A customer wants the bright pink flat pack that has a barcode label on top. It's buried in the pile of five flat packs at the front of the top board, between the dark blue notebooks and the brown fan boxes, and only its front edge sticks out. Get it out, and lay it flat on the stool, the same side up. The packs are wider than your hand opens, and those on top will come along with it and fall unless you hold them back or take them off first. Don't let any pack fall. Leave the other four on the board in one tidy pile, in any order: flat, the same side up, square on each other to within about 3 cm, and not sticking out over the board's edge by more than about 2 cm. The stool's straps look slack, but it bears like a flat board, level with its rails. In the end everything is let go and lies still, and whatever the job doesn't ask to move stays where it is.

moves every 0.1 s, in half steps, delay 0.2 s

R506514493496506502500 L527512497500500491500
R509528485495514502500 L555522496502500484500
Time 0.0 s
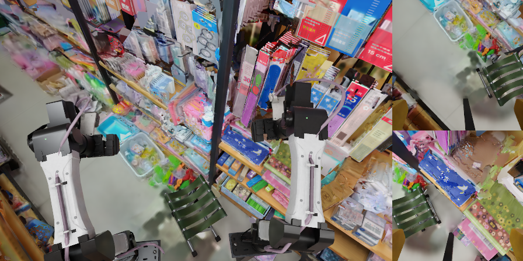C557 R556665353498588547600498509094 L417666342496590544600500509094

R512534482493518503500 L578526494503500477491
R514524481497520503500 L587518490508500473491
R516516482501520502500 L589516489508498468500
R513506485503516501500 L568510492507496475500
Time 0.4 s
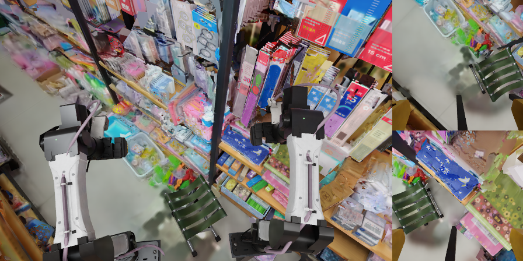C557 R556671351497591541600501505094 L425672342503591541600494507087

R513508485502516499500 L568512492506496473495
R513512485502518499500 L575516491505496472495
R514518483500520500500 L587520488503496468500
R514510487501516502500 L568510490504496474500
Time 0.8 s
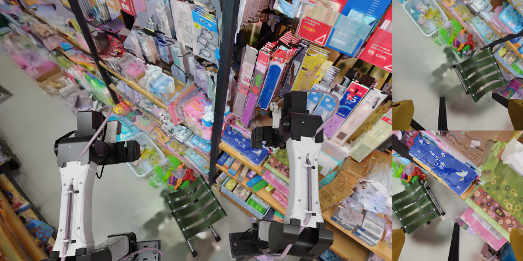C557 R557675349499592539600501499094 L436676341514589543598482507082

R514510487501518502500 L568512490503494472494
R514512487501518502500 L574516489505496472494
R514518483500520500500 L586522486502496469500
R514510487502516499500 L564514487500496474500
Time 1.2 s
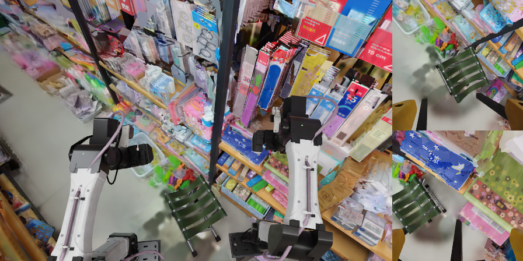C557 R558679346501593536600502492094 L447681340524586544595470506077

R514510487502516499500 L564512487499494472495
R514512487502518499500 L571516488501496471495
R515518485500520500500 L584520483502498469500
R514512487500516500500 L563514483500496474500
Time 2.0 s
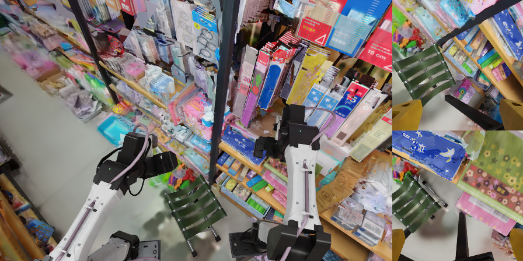C557 R561687342504596529598503478094 L470690338544577546585448504066

R515510489502516499500 L556516484496494476495
R514514487502518499500 L567514488499496472495
R515520485500520500500 L577522486498496470500
R512512488500516500500 L553520487495496478500
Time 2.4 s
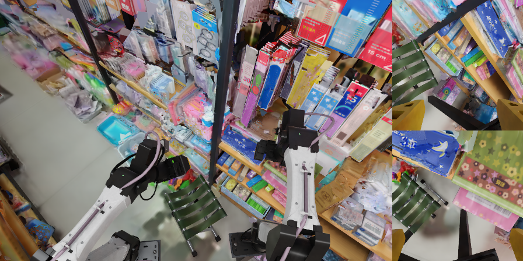C557 R562691340505596526596503472094 L482694337555570546578437503062

R515512489500516500500 L552526488492494482494
R515516489500516500500 L562528492495494478494
R515522485500518500500 L574536489494496476500
R512512488502516499500 L549532492493494484500
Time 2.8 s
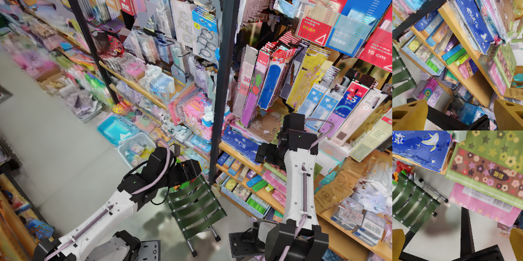C557 R563695338505597523594503465094 L493697335565561546568427501056

R512512488502516499500 L547534493493492484495
R515514489499518498500 L559528496496494480495
R516520486497518499500 L571536493495496478500
R513514490499516498500 L548536494492494486500
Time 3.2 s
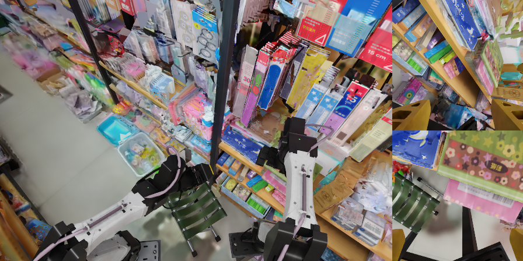C557 R564699336505598520591503459094 L504702334572552545559419501052

R515516489499516498500 L547536493494494485494
R515518489499518498500 L559530496497494479494
R516522486497518499500 L571538493495496478500
R513516490499516498500 L547540493493494488500
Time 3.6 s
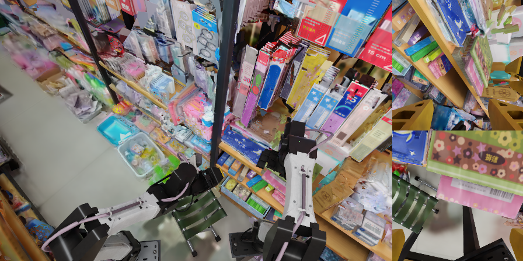C557 R565703333506599516588503453094 L515706333578543545548412500046

R515516489499516498500 L548536494492494486495
R515520489499518498500 L559528496497494479495
R516524486497518499500 L572536495497496477500
R513516490499514498500 L551532497494496485500
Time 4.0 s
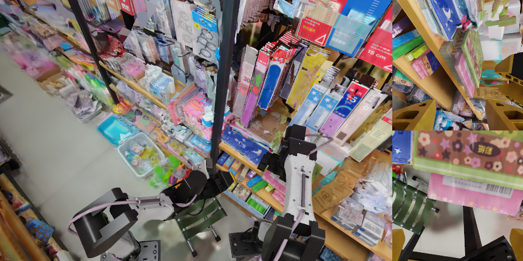C557 R566706331506599513585502447094 L526711332583534544538407500042

R513514490499514498500 L557520501496494482494
R514516492499514498500 L575502506501494473494
R515518489497516499500 L591510504501496471500
R512514493499512498500 L565514504498496481500
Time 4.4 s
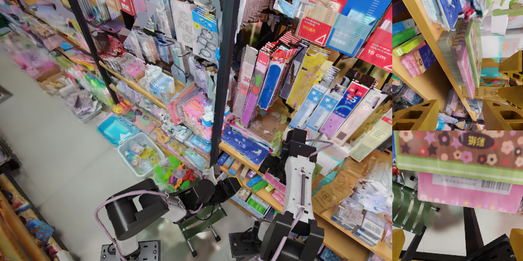C557 R567710329506599510582501442094 L535719330586527544529404502036

R509508496499510498500 L561510506499496478495
R508502499501506497500 L563500505502496475495
R509500500501506497500 L569506503501496478500
R507500501 L559510500499496483500
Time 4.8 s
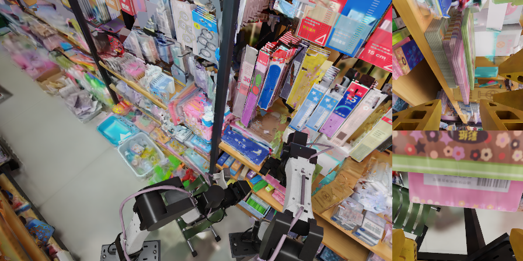C557 R568712328506599509579501439094 L546723329588517544518402501031

R507500501 L549502503499496483500
R506500499 L533492505501496487500
R504500500 L528492505501496487500
L530492504501498487500
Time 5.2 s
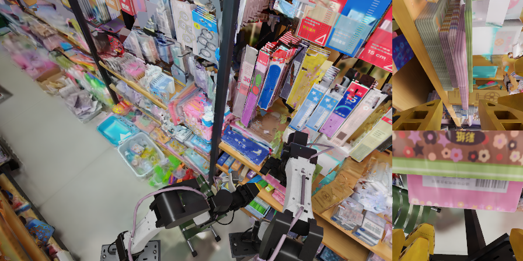C557 R569712328506599509578501438094 L553726329589511544511401502030

L531496502501498488500
L529496501500498489500
L529494501501498488500
L529492501501498488500
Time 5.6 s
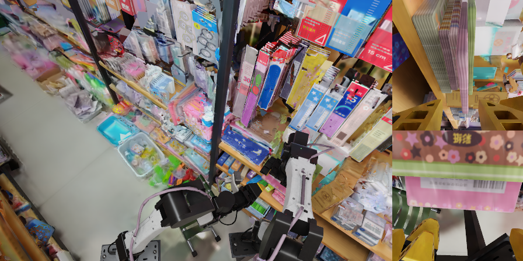C557 R569712328507599509578500437094 L556727329590508544507400502030

L527494501502498490500
L520492500500498491500
L516488502501498493500
L514488503501498493500
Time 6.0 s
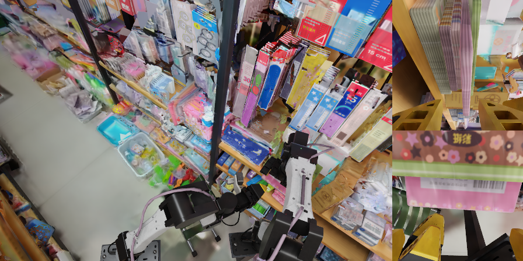C557 R569712328507599509578500437094 L559728329590505544505400502030

L514486503501498493500
L513488501501498493500
L513488501502498495500
L509492500
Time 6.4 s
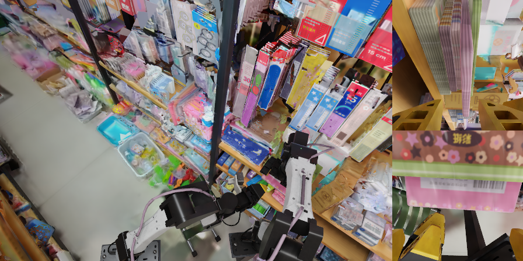C557 R569712328507599509578500437094 L559728329590504544504400502030

L504496500
hold
hold
hold
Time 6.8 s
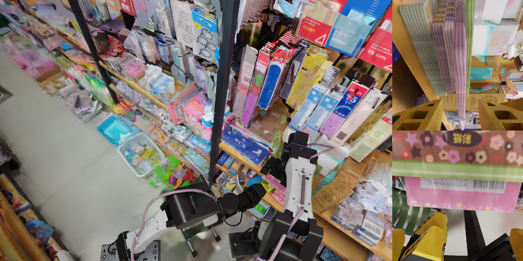C557 R569712328507599509578500437094 L561727329589502545502400501030

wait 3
L518498505501504497500
L533500510501506497500
L540502511501508497500
L537506510500508500500
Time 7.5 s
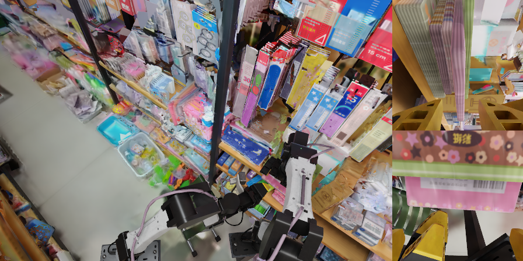C557 R569712328507599509578500437094 L562726330589501545500400501030

L534508509499506503500
L534508509
L533506510
L532506508
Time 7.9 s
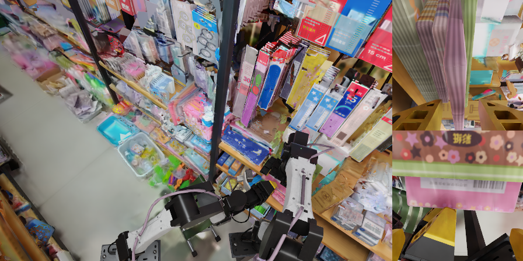C557 R569712328507599509578500437094 L569727332590499544499400500030

R504510505 L519506505
R510520509 L508506499
R512528508 L503508497499504503469
R511530506 L503508497499504503469
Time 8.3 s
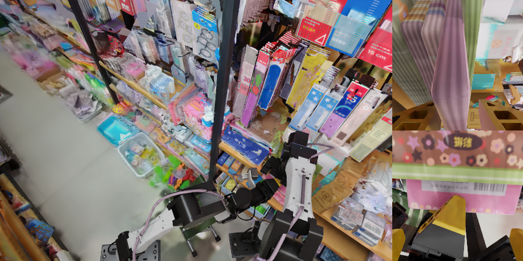C557 R570713329507599510577500437094 L573726333590499544499400500030

R511528506 L503508497499504503490
R509528505 L503502497500504500489
R506528504 L503494497501504502489
R503528503 L503488497
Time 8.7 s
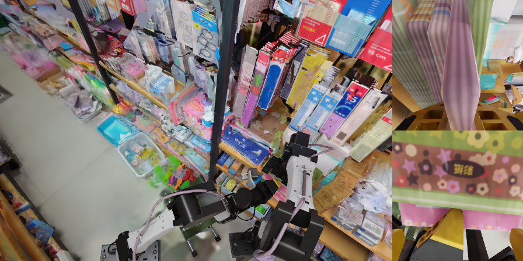C557 R572717331508599510577500436094 L573727333590500544500400501011

R503526503 L501482497
R503524501 L501478497
R503516501 L494478492
R500510500 L489478485
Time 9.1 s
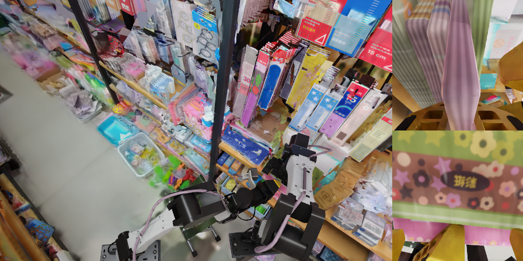C557 R573722333508599510577500436094 L573727333590500544500400501011

R500504500 L481480478
R501504502 L475480474
R503504501 L474482470
R501504502 L478480470
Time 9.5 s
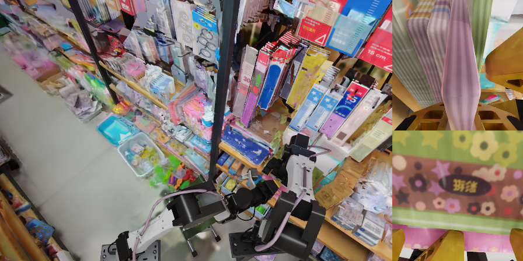C557 R574723333508599509577500436094 L573727333590501544500400501011

R501504502 L478480470
R502504504 L478480470
R502504504 L480480469
R503504501 L480480469
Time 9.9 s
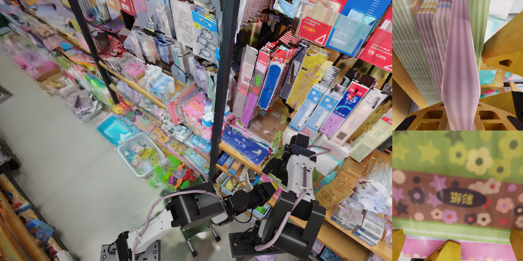C557 R574723333507599509577500436094 L570727331590501544500400501011

R503504501 L483480472
R503504501 L488480477
R500504500 L491480480
R500504500 L491480480
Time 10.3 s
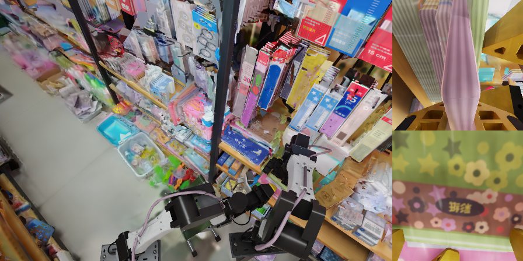C557 R574723333507599510577500436094 L569727329590501544500400502011

R502504499 L491480480
R500504500 L491480480
R502504499 L495480483
R502504499 L496480482
R502506499 L500482485
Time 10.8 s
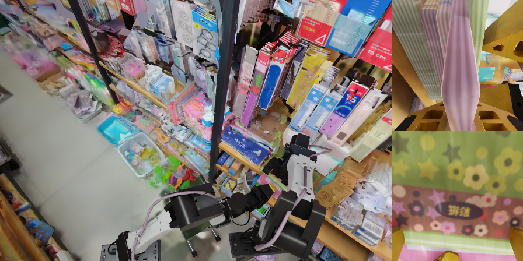C557 R574723333507599510577501437094 L568727329590501544501400502011

R502506499 L501482487
R502506499 L501482487
R502506499 L501482488
R502506499 L501482488
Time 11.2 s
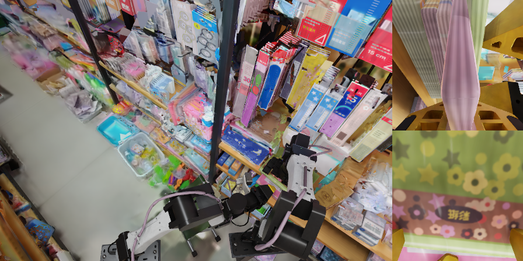C557 R574723334507599510577501437094 L567727328590502544501400502011

R502506499 L503482488
R502506499 L503482488
R502506499 L504482489
R502506499 L504482489
R502506499 L504482489
R502506499 L504482489
R502506499 L504482489
R501494497 L504482489503504497490
R498484496498504501500 L504482489
R490478487497510499500 L504484489
R483472481499516498500 L506484493
R473476473503520497500 L507486497
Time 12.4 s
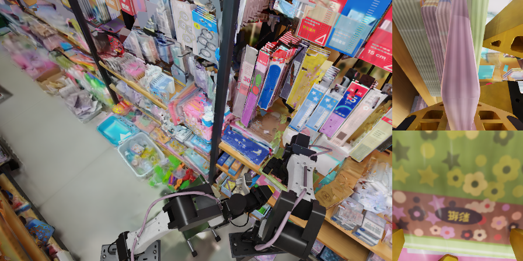C557 R574722333506599509577501436094 L567726327590502544502400502011

R465480470505520496500 L503488507
R470498472505516498500 L496490521500494496490
R479514477502512499500 L493492525500492496490
R487522486499508498500 L496492521500492496490
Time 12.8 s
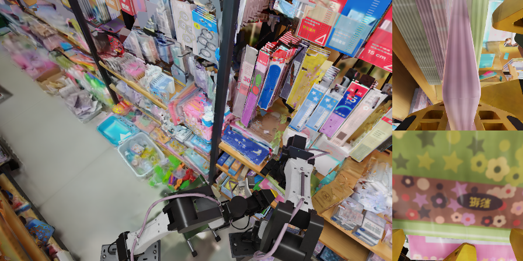C557 R570720329507599508572501431094 L568726323592502539502400500011

R491522495 L497494519499494498490
R494522492 L497490514500494496490
R496522491 L499490513500494496490
R501522497 L499490513500494496490
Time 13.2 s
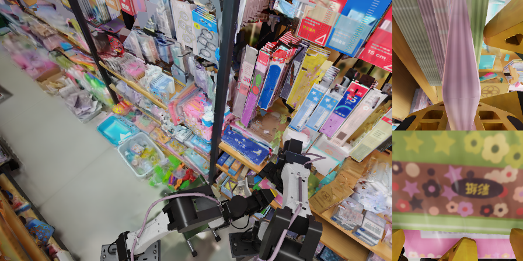C557 R568722328508599509570501428094 L568726324592503539502400501011

R505522502496498500500 L499490512500494496490
R513520510496496500500 L499490512500496496490
R517518514496492502500 L500490511
R518518512495492502500 L500490509
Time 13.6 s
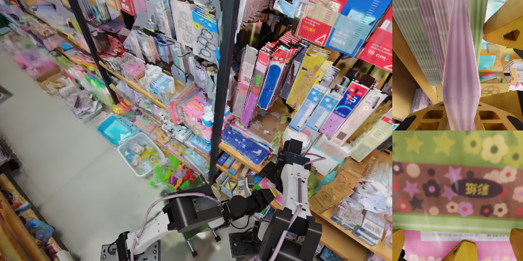C557 R569722328509599511569501428094 L568726324592503539502400501011

R515518509495492502500 L501492508
R512518508495492502500 L501492508
R512518508495492502500 L501492506
R512518508495492502500 L501492506
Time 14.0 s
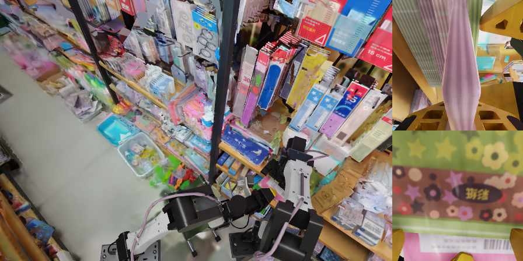C557 R572722331509599511571501430094 L568726324592503540502400501011

R512518508495492502500 L502492505
R512518508496494502500 L502492505
R508518503496494502500 L502492504
R504518498495496502500 L502492504
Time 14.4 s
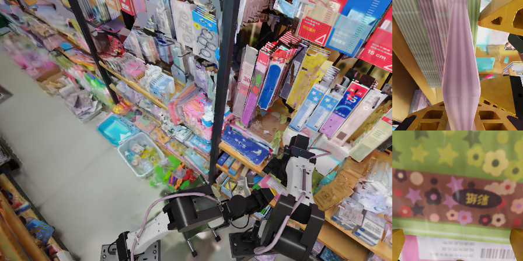C557 R574722333509599511573501432094 L568726325592502540502400502011

R501518497495498502500 L501492502
R500516496495498502500 L501492502
R500516496495498502500 L503492501
R500516496495498502500 L503492501
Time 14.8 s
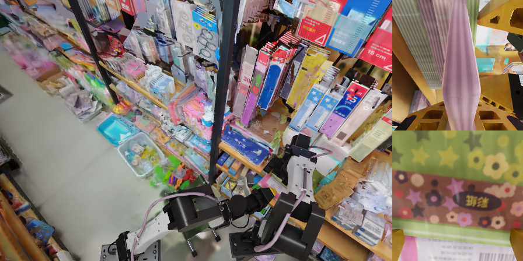C557 R575722334509599512574501433094 L568726325591502540502400502011

R500516496495498502500 L503492501
R502516495495498502500 L503492501
R502516495495498502500 L503492501
R502516495495498502500 L502492499
R500516496495500502500 L502494499
R501516493495500502500 L502494499
R499516494495500502500 L500494500
R501516493495500502500 L502494499
R501500493495500502500 L502494499
R501486493495500502500 L502494499
R498476490495502502500 L500496500502498499490
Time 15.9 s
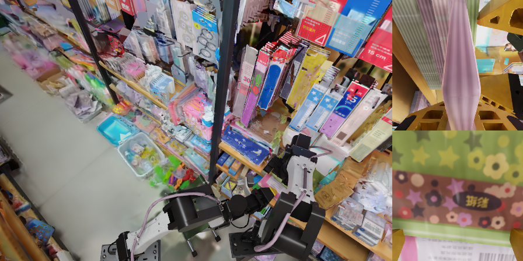C557 R575722334509599512574502433094 L568726325591502541502400502011

R496468486494504501500 L499496498
R482478473496506500500 L497504499498494501490
R470486461497508499500 L497510499497492503490
R469504463498508501500 L495516498496490506490
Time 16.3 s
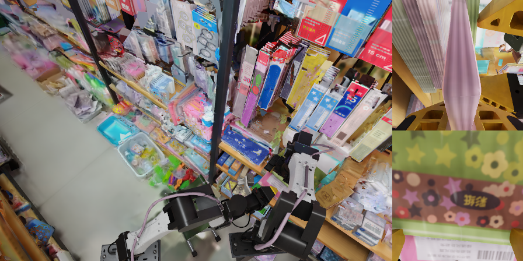C557 R575719334508599510574501433094 L568724326591499542499400499011

R470526465497506503500 L494522492494492507490
R475538474495504504500 L496528486493498510490
R480540480495502504500 L496532482493502510490
R483538481493502503500 L499526478495504509490
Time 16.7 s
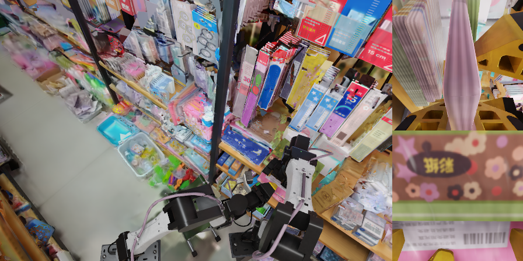C557 R573719330509599511572501431094 L567722329587496550497400498011

R484534479491502504500 L500520476494506507490
R488530481489502505500 L500516476495508504490
R490526482489502505500 L499512478496508502490
R495524489489502505500 L499510478496506502490
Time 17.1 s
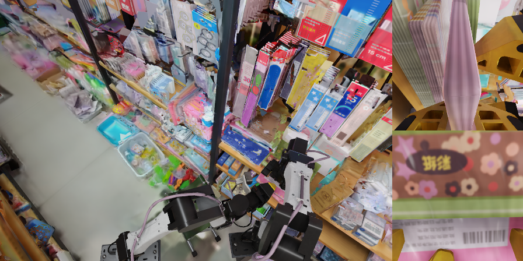C557 R572722331509599513572502431094 L567724330586500551500400499011

R502520495490500502500 L502508480498506501490
R505516502492498501500 L503504481498506501490
R510510507496498500500 L506498484500506500490
R516506511497496497500 L506494489502506499490
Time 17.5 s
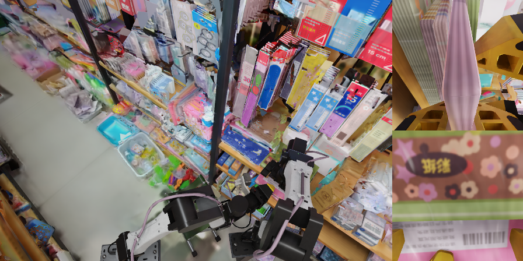C557 R571724330507599510573502431094 L566726329586502552502400501011

R512506508 L506496489502506499490
R515506509 L506494489
R516506511 L506496489
R515506509 L507496490
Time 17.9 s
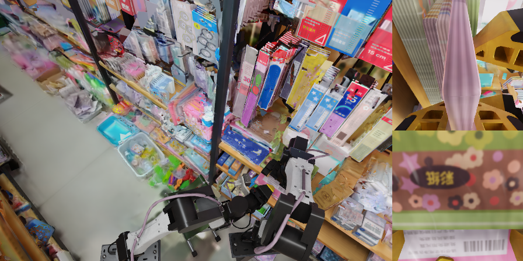C557 R573724332507599510573502432094 L566726329586502552502400502011

R511504504 L506496493
R507504501 L506496493
R505504502 L504496494
R505504502 L505496496
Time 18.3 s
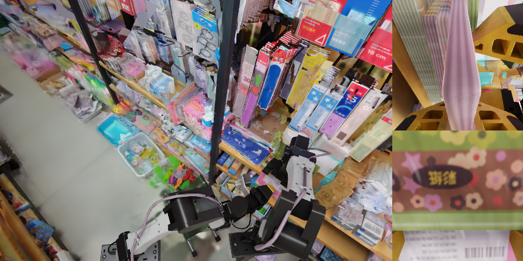C557 R574724333507599509574501432094 L566726328586502551502400502011

R505504502 L503496497
R503504503 L503496497
R503504503 L503496497
R503504503 L502496499
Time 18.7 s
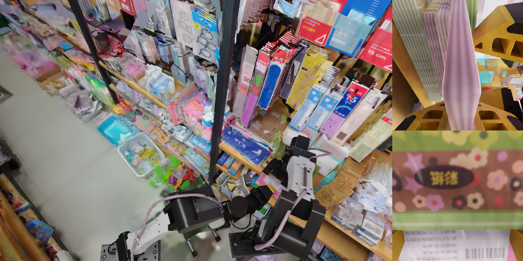C557 R574724333507599509574501432094 L566726328587502550502400502011

R503504503 L502496499
R503504503 L502496499
R503506503
R503506501
R503504503
R503504501
R503506501
R503506501
R501506502
R503506503 L484496488501502502490
R505506507 L468496472499506503490
R506504504 L452494464497512503490
R505502502 L440490467493516505490
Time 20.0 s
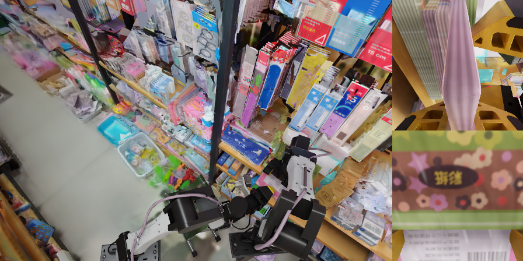C557 R574724333507599510574501432094 L566726326588502548501400501011

R504504500 L439488476492518506490
R505504498 L441490484490520507490
R505504498 L442490497491520504490
R505504498 L442488502491520504490
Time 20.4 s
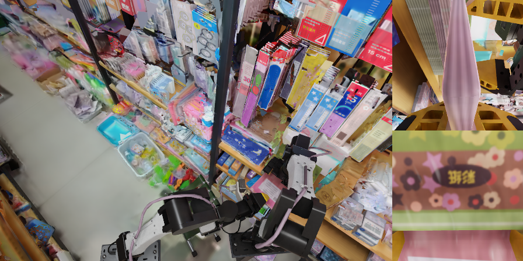C557 R574724334506599510574502433094 L558725319592504539504400502011

R505504498 L443490505490520502490
R505504498 L445490509490520502490
R507504497 L446492511490518502490
R505502498 L446492511492518501490
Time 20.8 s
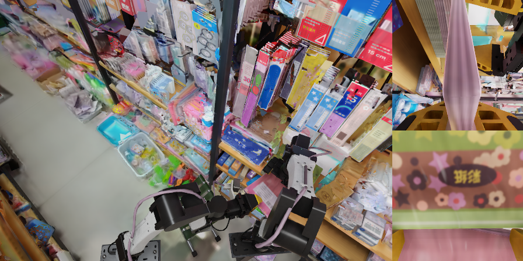C557 R574725334506599510574502433094 L552724316597507525506400505011

R505502498 L448494512492518501490
R505502498 L451494513493520503490
R505500498 L453494512494520501490
R505500498 L455496511495522502490
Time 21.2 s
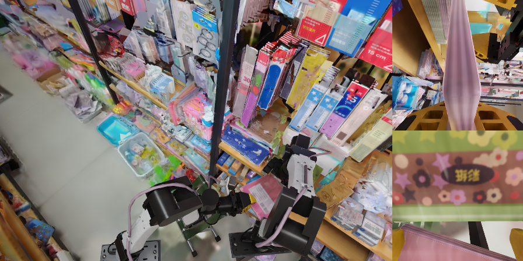C557 R574725334506599510574502433094 L546723316599508511507401509011

R505500498 L457498512495522502490
R505500496 L456498510493524503490
R505500498 L453500512493526503490
R503500497 L446506517493526503490
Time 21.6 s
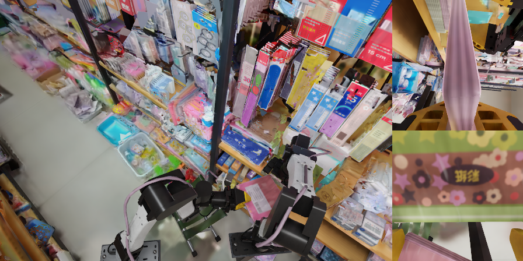C557 R575725334506599510574502433094 L541722316600507498507401511011

R499496498 L427562532479520522490
R498496496 L411580537475518528490
R497496497 L413592536471512533490
R496496500 L411606537468504532490
